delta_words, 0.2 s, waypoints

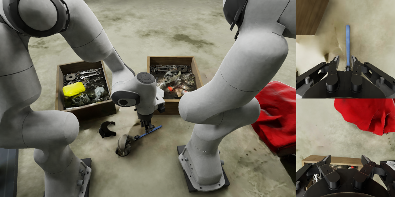R 463 472 802, 0 100 0, 6 0 -100, 85. L -17 740 533, -2 100 3, 50 4 -86, 35. Camera 794, 0 71 71, 100 0 0

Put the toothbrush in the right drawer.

R right 0 tipaway 0 L right 7 down 17 near 4 tipnear 2 cw 1 tipright 1 open 1
